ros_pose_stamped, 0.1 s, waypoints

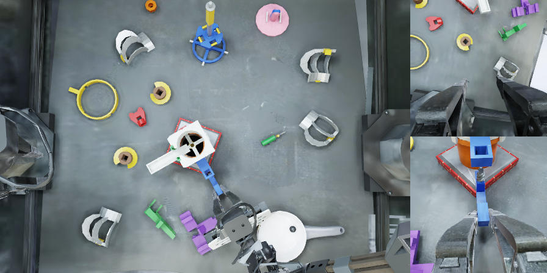R -95 -29 36, 73 42 -54, 50 -86 0, 13. L -30 281 246, -8 -45 -89, -92 -30 23, 35. Camera -4 6 721, 6 0 -100, 0 -100 0
right_pose: {position: {x: -0.0948, y: -0.0285, z: 0.0357}, orientation: {x: -0.847, y: -0.229, z: -0.463, w: 0.123}}
right_gripper: {position: 0.0128}
left_pose: {position: {x: -0.0297, y: 0.2814, z: 0.2458}, orientation: {x: 0.802, y: -0.550, z: 0.098, w: 0.213}}
left_gripper: {position: 0.0348}

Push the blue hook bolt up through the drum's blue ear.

right_pose: {position: {x: -0.0923, y: -0.0205, z: 0.0508}, orientation: {x: -0.852, y: -0.221, z: -0.454, w: 0.139}}
right_gripper: {position: 0.0000}
left_pose: {position: {x: -0.0296, y: 0.2817, z: 0.2455}, orientation: {x: 0.802, y: -0.550, z: 0.097, w: 0.213}}
left_gripper: {position: 0.0354}
